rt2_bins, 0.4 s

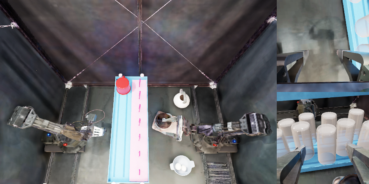R 39 -147 203, 12 99 -6, 99 -12 1, 63. L 44 272 83, 36 -28 -89, -17 -96 23, 62. Camera -208 -7 1213, 43 2 -90, 1 -100 -1

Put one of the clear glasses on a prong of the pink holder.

0 135 171 101 102 131 126 0 128 128 128 128 128 128 2
